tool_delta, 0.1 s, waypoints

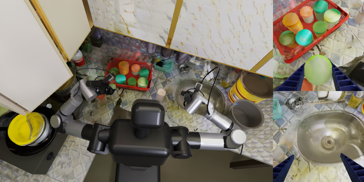R 422 1061 528, 30 73 61, 90 0 -44, 103. L -161 1032 578, 43 74 51, 68 10 -72, 55. Camera 1269, 1 88 47, 100 -1 0

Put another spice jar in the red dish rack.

R500500500501499501500 L509475513504500487459
